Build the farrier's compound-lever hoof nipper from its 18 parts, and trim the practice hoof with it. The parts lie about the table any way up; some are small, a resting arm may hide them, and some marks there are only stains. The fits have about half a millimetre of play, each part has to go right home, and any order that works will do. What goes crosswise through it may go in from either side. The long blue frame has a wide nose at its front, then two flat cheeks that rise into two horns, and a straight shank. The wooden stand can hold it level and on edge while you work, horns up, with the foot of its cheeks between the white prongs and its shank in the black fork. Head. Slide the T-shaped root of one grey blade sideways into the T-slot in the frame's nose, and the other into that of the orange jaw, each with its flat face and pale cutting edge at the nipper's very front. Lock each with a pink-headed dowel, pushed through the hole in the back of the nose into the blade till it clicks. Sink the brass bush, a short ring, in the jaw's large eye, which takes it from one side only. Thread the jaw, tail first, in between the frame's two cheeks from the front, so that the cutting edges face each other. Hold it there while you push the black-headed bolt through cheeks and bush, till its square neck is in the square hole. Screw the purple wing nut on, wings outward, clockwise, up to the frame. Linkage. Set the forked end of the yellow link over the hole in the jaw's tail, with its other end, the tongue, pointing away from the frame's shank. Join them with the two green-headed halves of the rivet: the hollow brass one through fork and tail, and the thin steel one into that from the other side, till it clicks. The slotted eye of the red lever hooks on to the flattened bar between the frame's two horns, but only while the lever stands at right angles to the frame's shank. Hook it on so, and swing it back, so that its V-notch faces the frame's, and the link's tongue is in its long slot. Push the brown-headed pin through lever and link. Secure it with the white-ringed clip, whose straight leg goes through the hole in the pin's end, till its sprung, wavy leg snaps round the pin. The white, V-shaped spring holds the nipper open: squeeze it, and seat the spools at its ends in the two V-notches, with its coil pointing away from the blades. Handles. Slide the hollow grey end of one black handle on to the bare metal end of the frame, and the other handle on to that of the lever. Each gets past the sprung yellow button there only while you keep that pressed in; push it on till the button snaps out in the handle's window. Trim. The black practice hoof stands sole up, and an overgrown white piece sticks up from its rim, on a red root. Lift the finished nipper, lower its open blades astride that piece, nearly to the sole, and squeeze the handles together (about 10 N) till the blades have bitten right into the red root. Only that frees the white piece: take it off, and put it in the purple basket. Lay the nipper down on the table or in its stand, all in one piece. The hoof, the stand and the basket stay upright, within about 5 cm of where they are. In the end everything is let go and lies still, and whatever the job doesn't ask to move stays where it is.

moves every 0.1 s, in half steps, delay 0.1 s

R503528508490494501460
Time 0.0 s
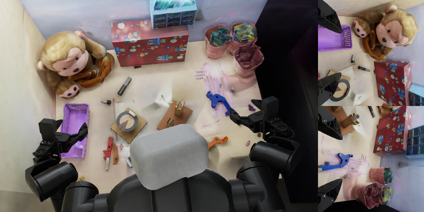C569 R579756351471561574593501536093e579744234 L410758335514560579599498484093e432744219

R509556519482490501460
R509548519484492501460
R505550518486492499465
R507560522486492497480
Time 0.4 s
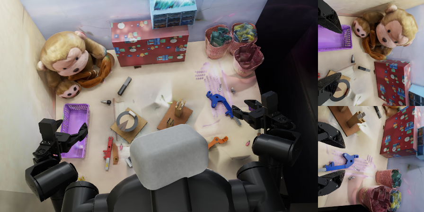C569 R580765353467568566591505541051e586744239 L410758335514560579599498484093e432744219

R509564521486492499489
R509562521486494499500
R511566523484494497500
R507562522486494495500e532490536
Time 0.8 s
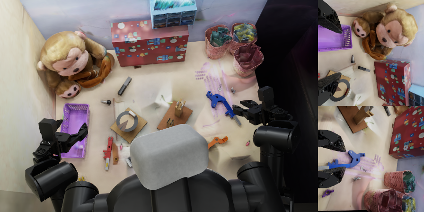C569 R582777357465574557589509544037e591743245 L410758335514560579599498484093e432744219

R509562521486494495500e528490538
R509564519484494495500
R509560519486496495500
R505536514492498495500
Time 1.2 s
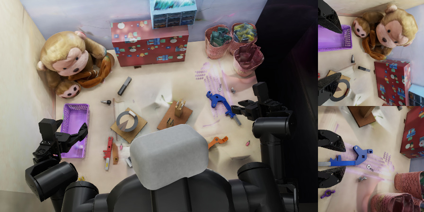C569 R584790361465581548588511547037e595741253 L410758335514560579599498484093e432744219

R503530508494498496500
R504530506
R504532504496498498500
R504526504494500498500
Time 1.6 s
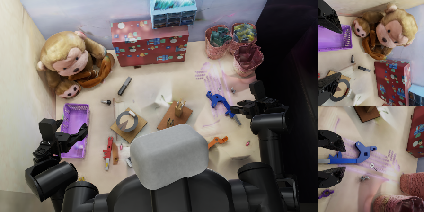C569 R584797363466583544587510548037e596741256 L410758335514560579599498484093e432744219

R500520504
R502516504
R502514502498500498500
R502512502
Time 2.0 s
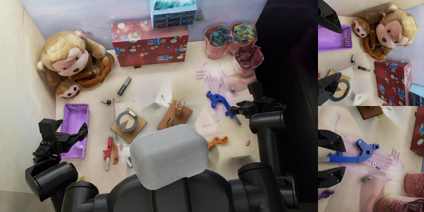C569 R585801363467584542587511547037e595741258 L410758335514560579599498484093e432744219

R502512504
R502512502498498498500
R500512502
R500506502
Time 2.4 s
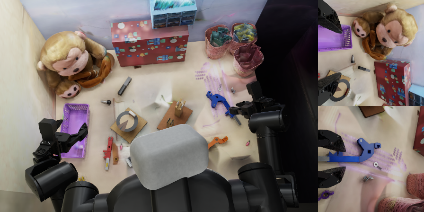C569 R585803364467585541587511548037e595741259 L410758335514560579599498484093e432744219

hold
hold
hold
R495516508498502500500
R491530511
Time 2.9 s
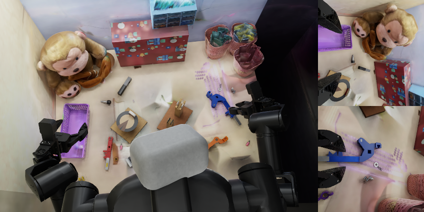C569 R585804364468585541587510548037e595741259 L410758335514560579599498484093e432744219

R487528509498502500500
R490524507
R491520509
R492518507
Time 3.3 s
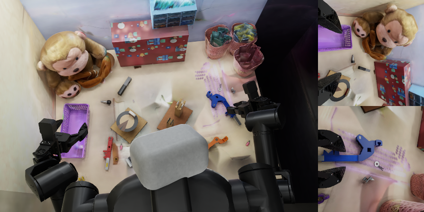C569 R583809366468586540588510547037e593742262 L410758335514560579599498484093e432744219

R494514506
R494510506
R496508504
R496508504
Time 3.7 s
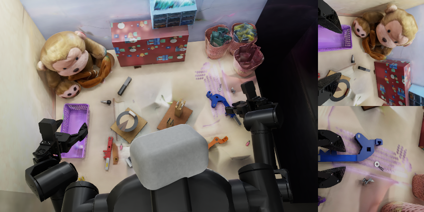C569 R582811367468586540588511546037e591743263 L410758335514560579599498484093e432744219

R496510504
R494510504
R496508504
R498504502500500500463
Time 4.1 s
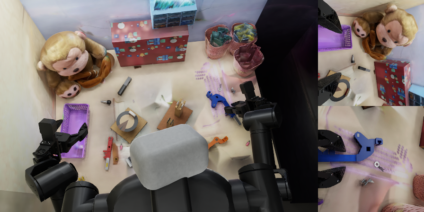C569 R582813368468586540588511546037e591743264 L410758335514560579599498484093e432744219

R498500500500500500463
R498500500500500500473
R498500500500500500483
R498500500500500500483
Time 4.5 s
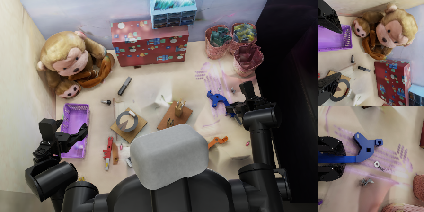C569 R582813368468586540588511546018e591743264 L410758335514560579599498484093e432744219

R498500500500500500483
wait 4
R500480500
R500460500
R494450504512488503490
R488454501524480506490
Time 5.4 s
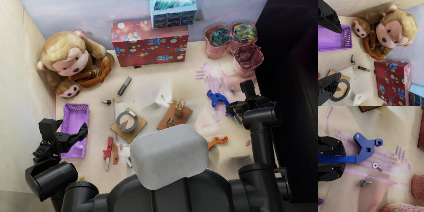C569 R580809368467585541587511548018e591743263 L410758335514560579599498484093e432744219

R487470491527480510490
R485478489527482512490
R479482487527484516490
R477482486529486518490
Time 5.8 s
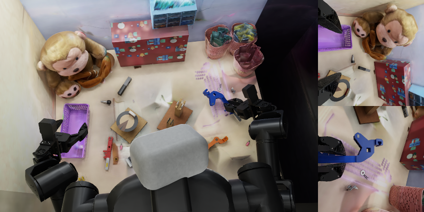C569 R576801368455573551578505562018e592743253 L410758335514560579599498484093e432744219

R477482484527488522490
R475482484524490526490
R473478486522494527490
R471478488520496529490e495500486
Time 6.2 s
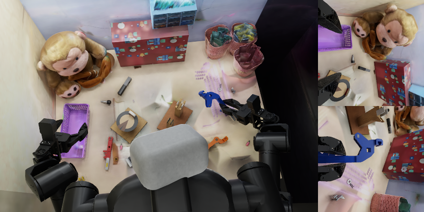C569 R569796366439553559571504570018e590743246 L410758335514560579599498484093e432744219

R469474488518496533490e499500492
R469478486514496533490
R465474488510500537490
R462470492508502539490
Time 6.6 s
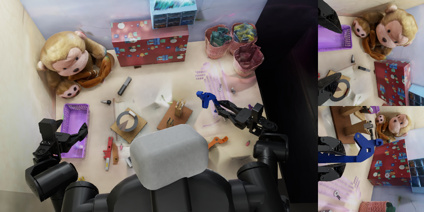C569 R561791363427529562567512573018e587744245 L410758335514560579599498484093e432744219

R464466494506502538490e492502499
R466466492502504538490e498500496
R463472488498502536490
R461472487496502538490
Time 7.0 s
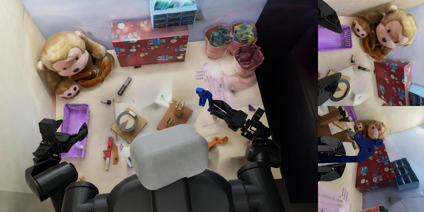C569 R553784362424506564563528572018e584745244 L410758335514560579599498484093e432744219

R461468489492504538490
R463466490490504537490e501496478
R465464490490504535490e512492475
R461472485486502533490
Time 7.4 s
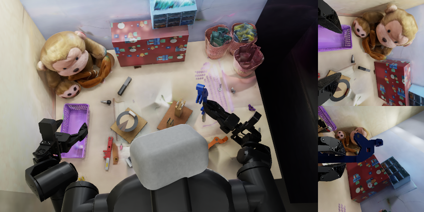C569 R546777360427489567555549568018e579746241 L410758335514560579599498484093e432744219

R461470485484504533490
R463466488484506533490e500492468
R465464490482506533490e512488467
R461470485478502531490
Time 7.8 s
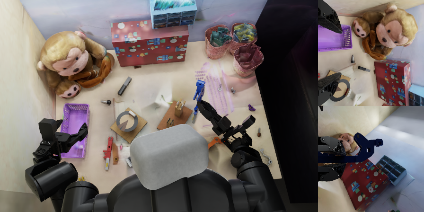C569 R538771359433481572543569558018e578745235 L410758335514560579599498484093e432744219

R461470485476502529490
R465466488476506529490
R465466490476506529490e506486466
R465468490476506527490e516484469
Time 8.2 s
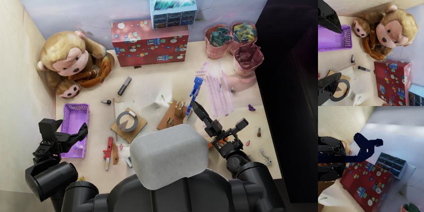C569 R531766357440481578528586543018e576743228 L410758335514560579599498484093e432744219

R463474486472504524490
R461474485472504524490
R465476488473506522490e498486470
R467480490471508522490e506486474
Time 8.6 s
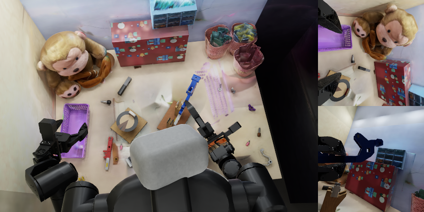C569 R523761355447488584513596523018e576740222 L410758335514560579599498484093e432744219

R459498485469506520490
R455514485469506518490
R472532492483504511490e500500500
R490538497e527504518
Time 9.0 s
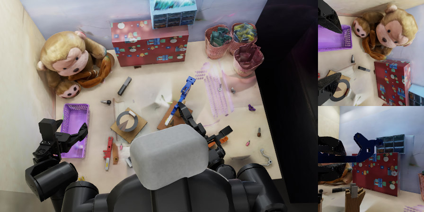C569 R516763353452500587501600501018e573738218 L410758335514560579599498484093e432744219

R496546498
R494536500
R500528502e527504522
R502520502e537502522
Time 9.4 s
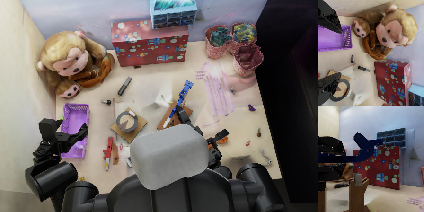C569 R515771352452500588500600500018e576739220 L410758335514560579599498484093e432744219

R496516498
R496512500
R502510502
R504510502e527500518
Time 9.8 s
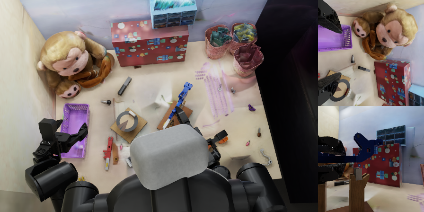C569 R514774352451500587501600500018e580740223 L410758335514560579599498484093e432744219

R504510502e531500520
R498510500
R498506500
R504504502
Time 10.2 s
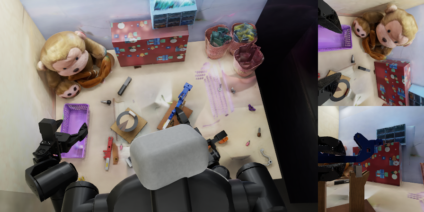C569 R514776352451500587500600500018e583740226 L410758335514560579599498484093e432744219

R504500502e512500507
R504498502e512498507
hold
hold
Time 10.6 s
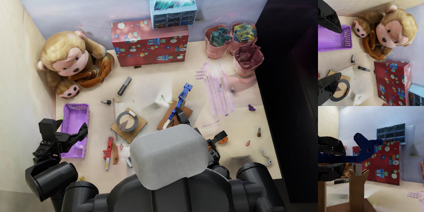C569 R514776352451500587500600500018e584740227 L410758335514560579599498484093e432744219

hold
hold
hold
hold
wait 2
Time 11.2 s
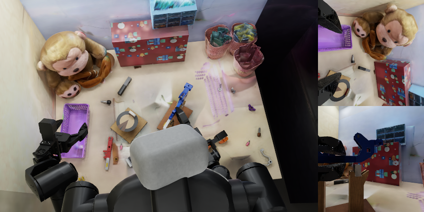C569 R514776352452500588501600500018e585740227 L410758335514560579599498484093e432744219

hold
R498502496498500500490
R498502494
R498504494
R498506496e514498507
R498504498e513498509
R494502498
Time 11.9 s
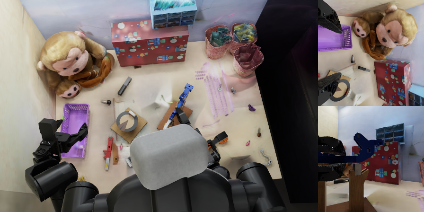C569 R515777352452501588501600500018e586740227 L410758335514560579599498484093e432744219

hold
hold
hold
R500502500498498500490
R500504498
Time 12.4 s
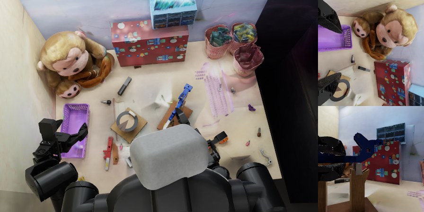C569 R514777351452501587500600499018e586740228 L410758335514560579599498484093e432744219

hold
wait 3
R498502500
R498506500
R498504500
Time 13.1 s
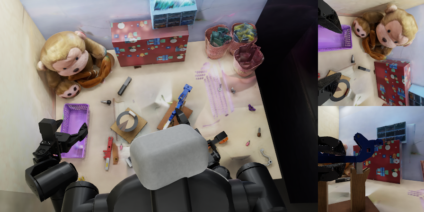C569 R514778351451501587501600499018e587740228 L410758335514560579599498484093e432744219

hold
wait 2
R500506500
R500506500502500500490
R500506500
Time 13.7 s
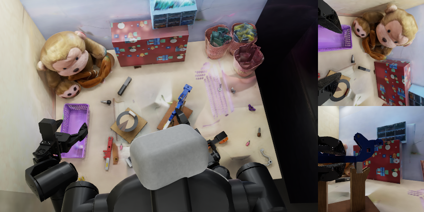C569 R514778351451501587501600499018e586740228 L410758335514560579599498484093e432744219

R500504500
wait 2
R502504500
R502508500
R502506500
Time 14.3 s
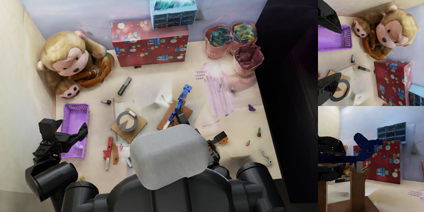C569 R514779351451500587500600500018e586740229 L410758335514560579599498484093e432744219

R502506500
hold
hold
hold
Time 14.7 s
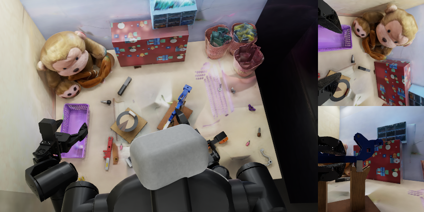C569 R514779351451500587501600500018e586740229 L410758335514560579599498484093e432744219

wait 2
R500500502
R500504502
R500508500
R500510500
R500510500
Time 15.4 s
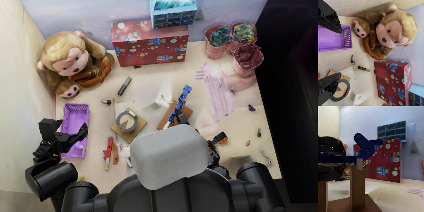C569 R514781351451501587501600500018e586741229 L410758335514560579599498484093e432744219

R500510500e507502510
R498508500e509502513
R498508500
R498510500
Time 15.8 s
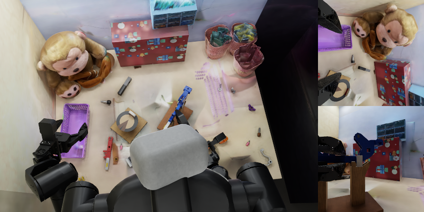C569 R514783351451501587500600500018e586741231 L410758335514560579599498484093e432744219

R500508500500502500490
R498508500498504502490
R498508500
R500500500
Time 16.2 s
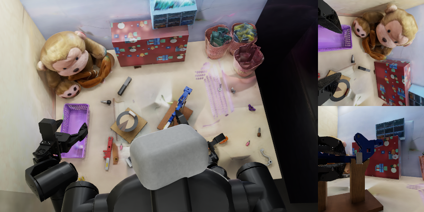C569 R514785352453501588500600499018e585741231 L410758335514560579599498484093e432744219

R500500500
hold
hold
L525508514502500498460
L552514525502500494460
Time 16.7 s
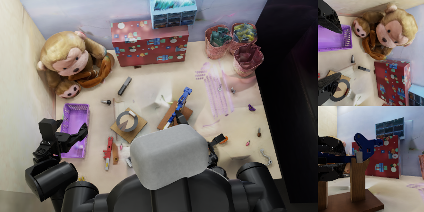C569 R514785351453501588500600499018e585741231 L410758335513560579599499484090e433744219

L572518533503502492460
L549510521502502494468
L551512521502502494482
L556516528502500494490
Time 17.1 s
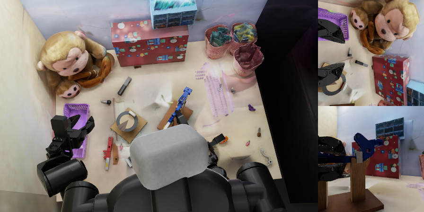C569 R514785351453501588500600499018e585741231 L420761340516558580599495484045e438746221

L572518533505502492500e522504503
L549512523502502494500e504500496
L543516517500502496500
L552518525502500496500
